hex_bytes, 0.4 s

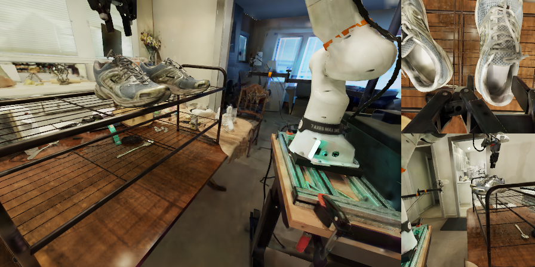R -224 -61 509, 14 99 -8, -48 0 -88, 51. Camera 437, 3 41 91, 100 -7 0

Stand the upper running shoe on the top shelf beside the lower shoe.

7FB7F88088008008006D8
